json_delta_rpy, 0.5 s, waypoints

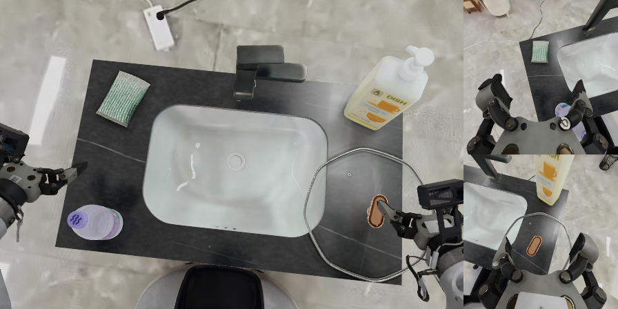R 348 -338 177, 77 22 -60, 29 -96 1, 121. L 356 350 204, 79 -20 -58, -26 -97 -1, 121. Camera 231 -4 900, 21 2 -98, 11 -99 0

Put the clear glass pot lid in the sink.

{"right": {"position": {"x": -4.4, "y": 1.9, "z": -6.3}, "rotation": {"roll": -2.7, "pitch": 8.8, "yaw": -9.5}, "grip": 0.60}}
